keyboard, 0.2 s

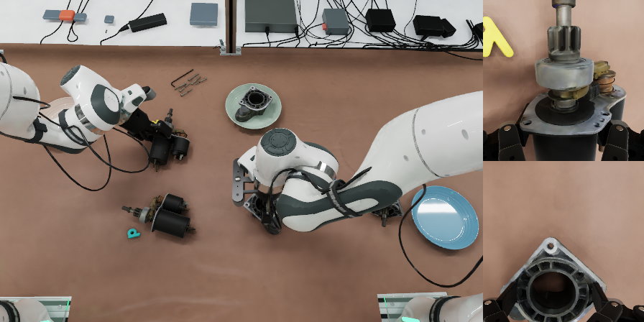R 91 903 327, -1 100 0, 1 0 100, 87. L -227 922 547, 51 86 -1, 85 -50 -18, 66. Camera 951, 3 89 46, 100 -3 0

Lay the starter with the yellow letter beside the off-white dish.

R> r2 s1 x21 L> x40
